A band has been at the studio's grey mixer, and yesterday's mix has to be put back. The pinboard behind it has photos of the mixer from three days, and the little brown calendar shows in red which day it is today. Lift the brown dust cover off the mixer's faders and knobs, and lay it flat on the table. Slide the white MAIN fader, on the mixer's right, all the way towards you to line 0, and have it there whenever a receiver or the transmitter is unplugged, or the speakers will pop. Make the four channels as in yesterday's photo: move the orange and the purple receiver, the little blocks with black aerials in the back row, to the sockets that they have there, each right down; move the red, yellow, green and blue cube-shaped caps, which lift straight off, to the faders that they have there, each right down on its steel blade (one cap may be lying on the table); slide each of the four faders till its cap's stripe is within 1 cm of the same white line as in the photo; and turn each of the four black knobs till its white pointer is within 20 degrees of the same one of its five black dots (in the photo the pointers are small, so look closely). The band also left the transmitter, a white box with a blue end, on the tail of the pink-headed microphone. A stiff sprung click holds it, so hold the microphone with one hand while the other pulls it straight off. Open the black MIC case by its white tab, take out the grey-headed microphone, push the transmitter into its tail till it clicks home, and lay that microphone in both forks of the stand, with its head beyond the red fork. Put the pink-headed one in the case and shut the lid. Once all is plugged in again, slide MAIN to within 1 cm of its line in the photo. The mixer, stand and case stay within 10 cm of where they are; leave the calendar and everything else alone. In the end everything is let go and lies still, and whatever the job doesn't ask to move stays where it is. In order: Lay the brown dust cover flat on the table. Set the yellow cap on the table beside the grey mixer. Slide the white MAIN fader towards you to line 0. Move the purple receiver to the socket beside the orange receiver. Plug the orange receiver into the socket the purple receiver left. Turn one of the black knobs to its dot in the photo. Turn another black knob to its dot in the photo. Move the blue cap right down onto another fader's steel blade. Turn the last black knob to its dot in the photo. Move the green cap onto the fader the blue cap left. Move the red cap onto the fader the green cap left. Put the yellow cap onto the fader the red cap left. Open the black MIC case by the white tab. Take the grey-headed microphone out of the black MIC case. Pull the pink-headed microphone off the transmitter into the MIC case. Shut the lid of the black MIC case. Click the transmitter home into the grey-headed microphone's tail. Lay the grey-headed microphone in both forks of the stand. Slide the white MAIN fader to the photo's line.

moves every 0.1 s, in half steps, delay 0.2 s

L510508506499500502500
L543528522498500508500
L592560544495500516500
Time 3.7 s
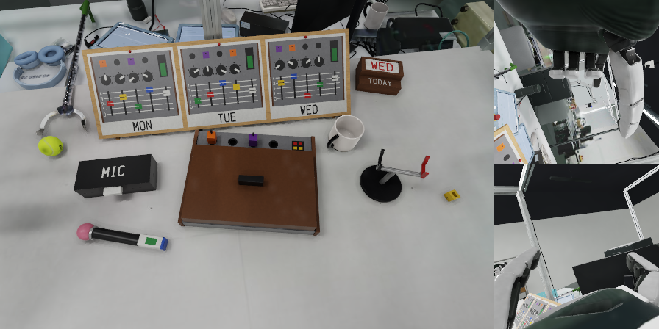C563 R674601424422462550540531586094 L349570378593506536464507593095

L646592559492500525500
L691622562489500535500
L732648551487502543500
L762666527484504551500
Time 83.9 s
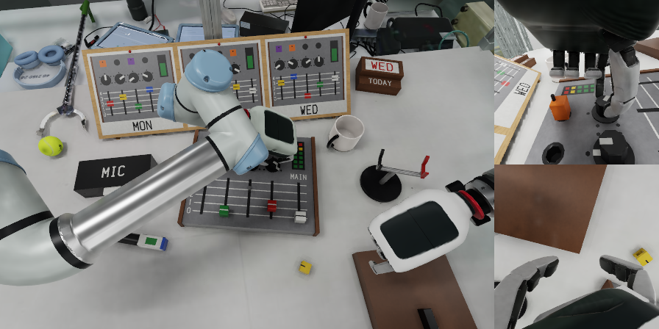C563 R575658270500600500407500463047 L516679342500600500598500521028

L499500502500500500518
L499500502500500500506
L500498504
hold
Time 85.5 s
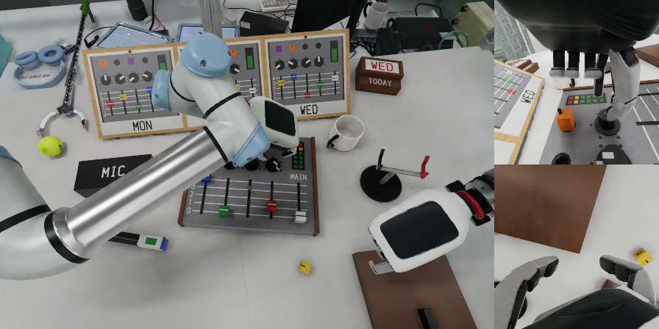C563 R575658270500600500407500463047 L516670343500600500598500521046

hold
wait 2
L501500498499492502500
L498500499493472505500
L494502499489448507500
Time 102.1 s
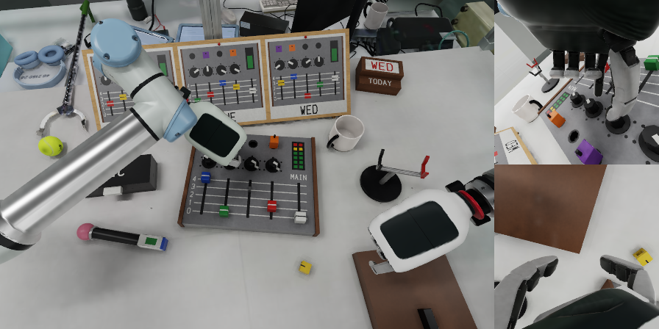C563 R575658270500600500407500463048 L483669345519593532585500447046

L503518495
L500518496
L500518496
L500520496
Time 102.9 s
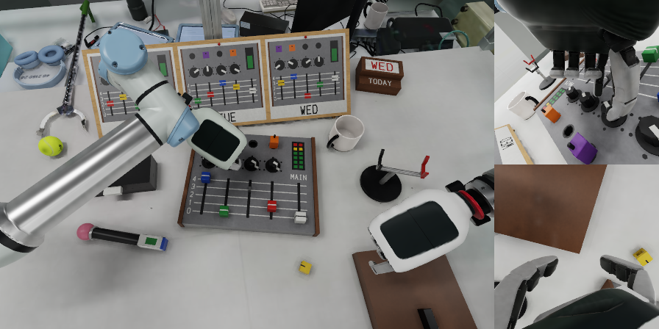C563 R575658270500600500407500463048 L483675345520593532585500447046

L500514496
L500514496
L500512496
L500512496
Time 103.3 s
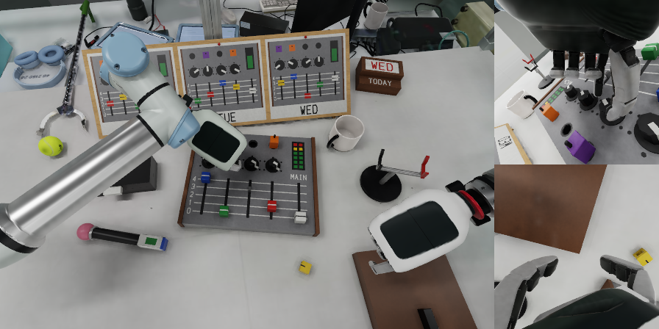C563 R575658270500600500407500463048 L483676345520593532585500447046

L500512496
L500510496
L500508496
L500508496
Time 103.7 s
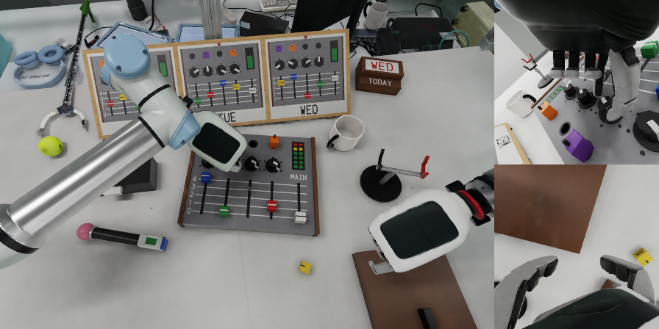C563 R575658270500600500407500463048 L483678345520593532585500447046

L500510496
L499510497
L498506499
hold
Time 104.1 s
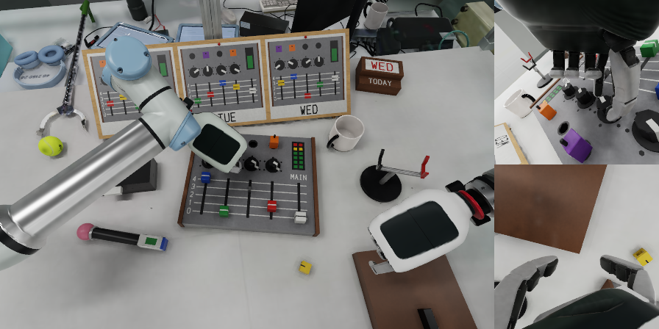C563 R575658270500600500407500463048 L483679344520593532585500447046

L501502498501500498491
L501500498501500498491
L501500498500500500483
L500500500500500500483
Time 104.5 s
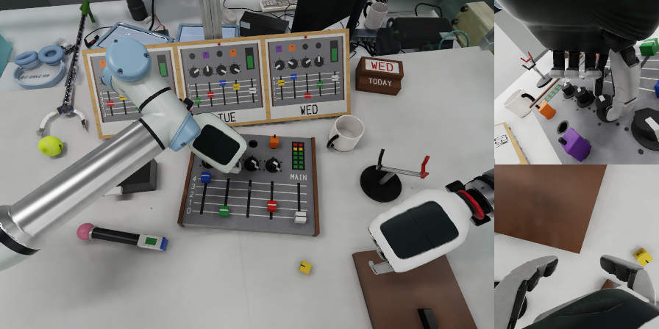C563 R575658270500600500407500463048 L483679344520593532585500447045

L500500500500502500483
L500498500500500500483
L500498500500500500491
L499500502500500500491
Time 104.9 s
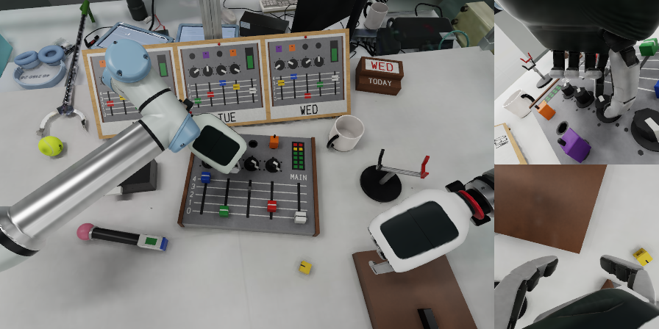C563 R575658270500600500407500463048 L483679344520593532585500447030

L499500502500488500491
L497500501500476500490
L497500501500466500490
L497500501501466498490
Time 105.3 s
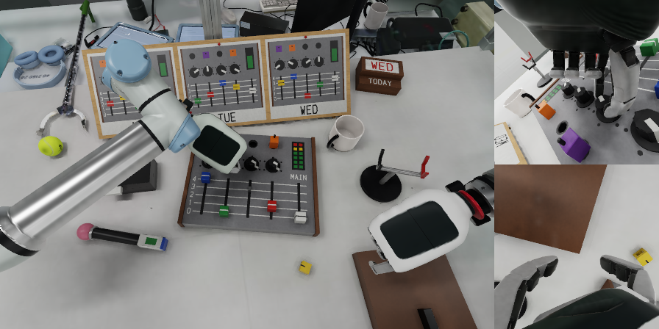C563 R575658270500600500407500463048 L483679344519593532587500450030

L497500501500466500490
L497500501502466501490
L497500501500466500490
L497500501500466500490
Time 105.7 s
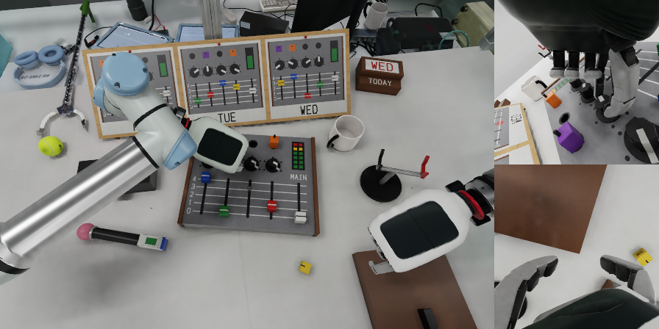C563 R575658270500600500407500463048 L483679344512593536595500469030

L497500501500466500490
L498500499500466500490
L498500499500466500490
L498500499500464500490
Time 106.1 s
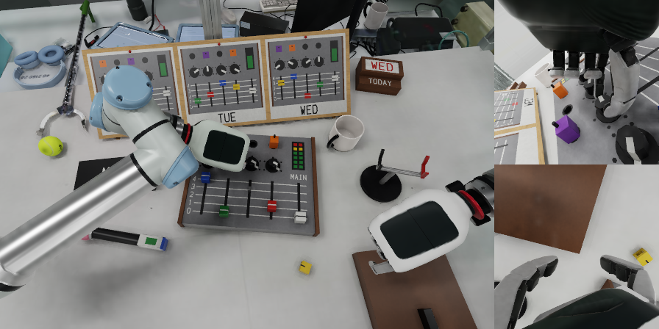C563 R575658270500600500407500463048 L483679344504593537599500490030

L498500499500466500490
L498500499500466500490
L500500500500466500490
L498500499500466500490
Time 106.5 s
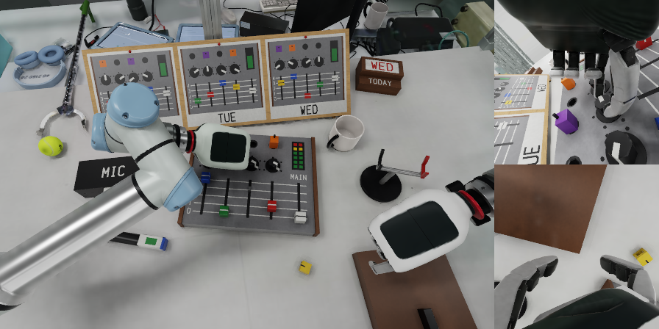C563 R575658270500600500407500463048 L483679344496593537599500511030

L500500500500466500490
L500500500500466500490
L500500500500466500490
L500500500500466500490
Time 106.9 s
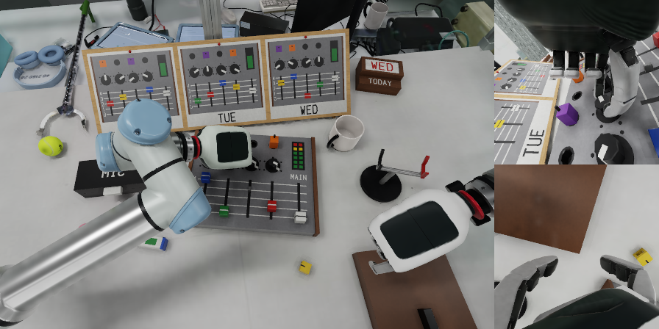C563 R575658270500600500407500463048 L483679343488593536595500532030

L500500500500478500490
L500500500500490500490
hold
hold
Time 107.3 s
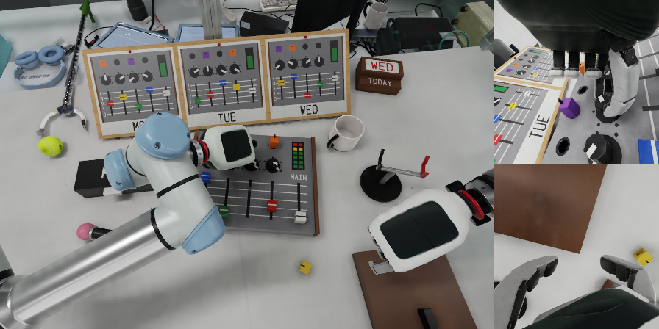C563 R575658270500600500407500463048 L483679343482593533588500548030

hold
L500498500500488500490
L500498500500476500490
L500498500500464500490
L500498500500464500490
L500498500502466501490
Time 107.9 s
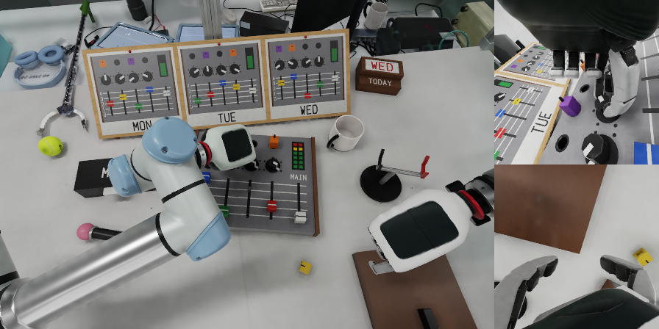C563 R575658270500600500407500463048 L483679343479593531583500556030

L502498501502466501490
L502498501500466500490
L502498501500466500490
L502498501501466498490
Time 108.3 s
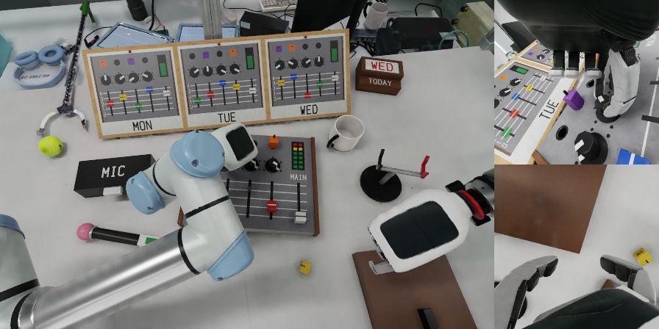C563 R575658270500600500407500463048 L483679343473593526569500572030

L502498501500466500490
L502498501500466500490
L502498501500466500490
L502498501502466501490
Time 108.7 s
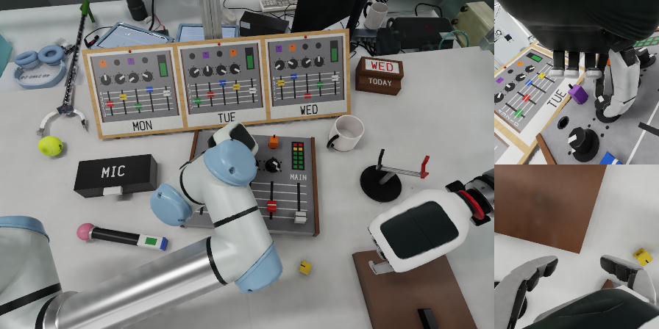C563 R575658270500600500407500463048 L483679343468593520552500585030

L502498501500466500490
L502498501500466500490
L502498501501466498490
L502498501500466500490
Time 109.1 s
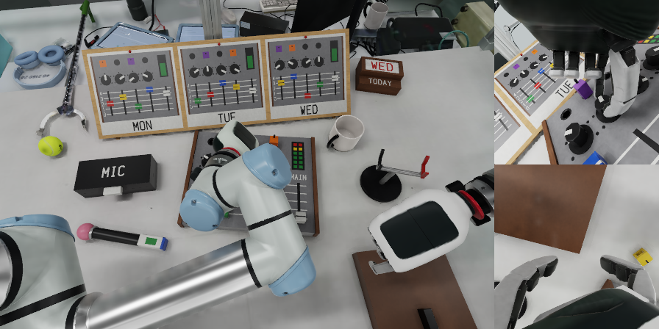C563 R575658270500600500407500463048 L484679343464593513533500594030

L502498501500466500490
L502500501500472500490
L502500501503478499490
L500500500500484500490
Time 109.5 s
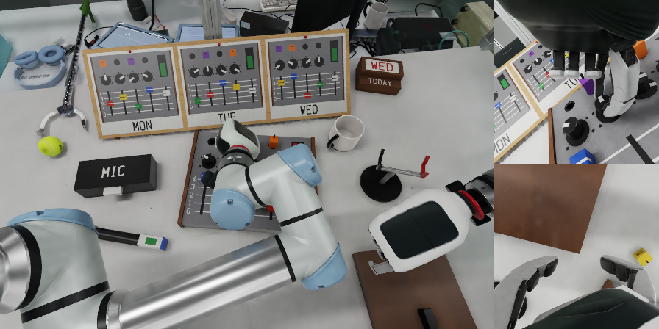C563 R575658270500600500407500463048 L484679343463593505513500599030

L500500500500486500490
L500500500500492500490
hold
L500500500500500500528
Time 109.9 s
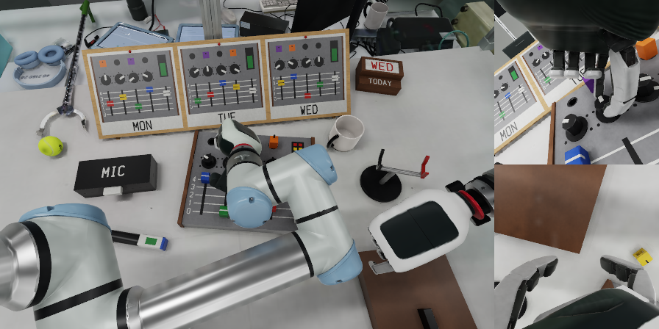C563 R575658270500600500407500463048 L484679343462593501503500600030

L500500500500500500528
L500500500500500500517
L500500500500500500505
hold
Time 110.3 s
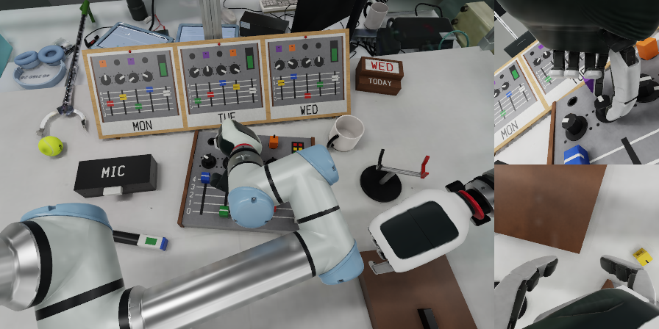C563 R575658270500600500407500463048 L484679343463593501502500600045

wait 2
L500488500
L500476500
L500474500
L501472503
L501468503
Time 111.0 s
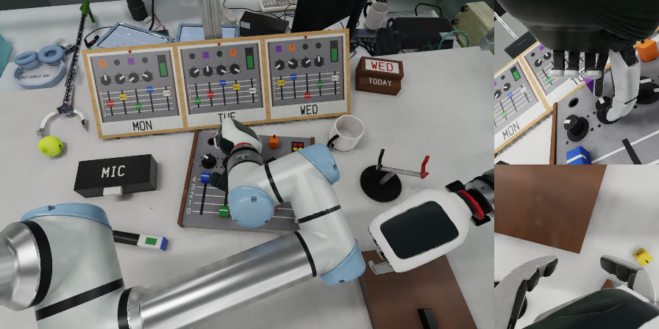C563 R575658270500600500407500463048 L484677343462593501502500600046

L501470503
L501470503
L501470503
L501470503
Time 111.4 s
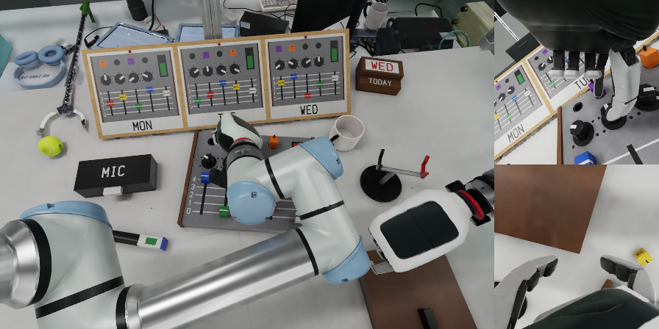C563 R575658270500600500407500463048 L484673343462593501502500600046

L501482503
L501492503
L501496503
hold
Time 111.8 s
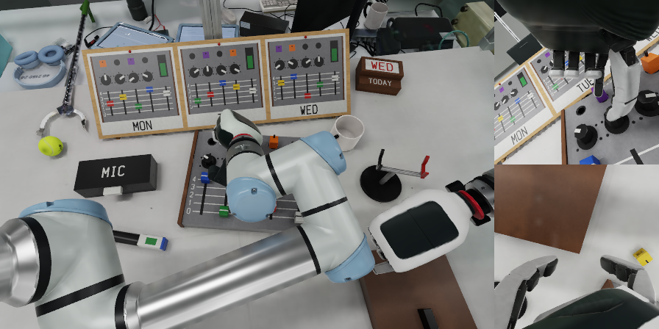C563 R575658270500600500407500463048 L484669343462593501502500600046

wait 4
L497502498501500498500
L488512493501500491500
L472522484499502481500
L458530473497502473500
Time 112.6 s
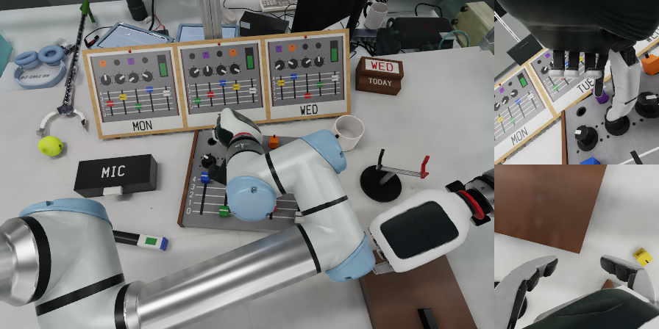C563 R575658270500600500407500463048 L484669343463593501502500600046

L446524466498504467500
L439516458498504464500
L437502454500506465500
L440492451496504470500
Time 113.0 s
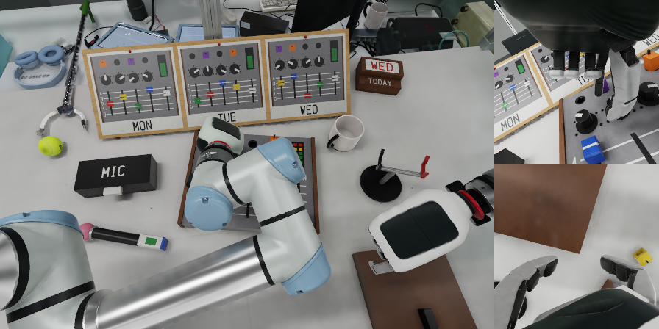C563 R575658270500600500407500463048 L477672338480598501504500600046

L451486457498504476500
L466490471497502485500
L482496487500502493500
L495500497
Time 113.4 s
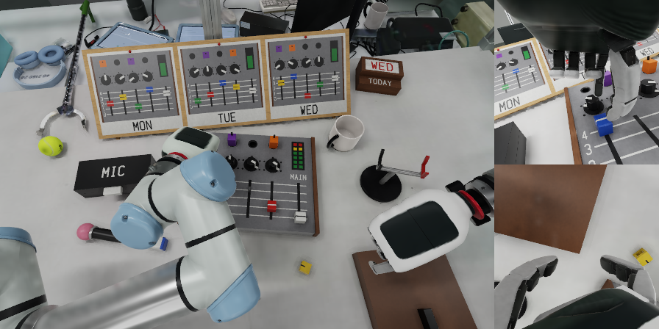C563 R575658270500600500407500463049 L467671330498600500507500600046

hold
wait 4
L498514499
L498526499
L500534500
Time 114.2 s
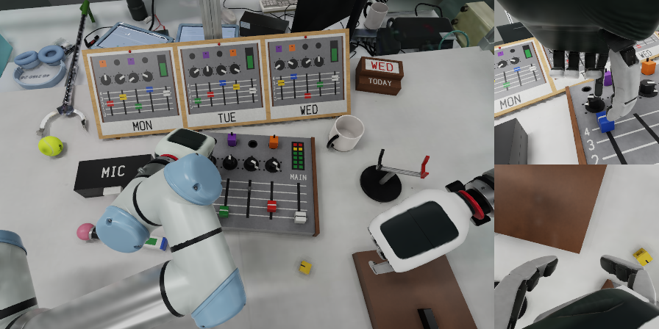C563 R575658270500600500407500463049 L466670330500600500507500600046

L501534498
L501534498
L499526497
L501524498
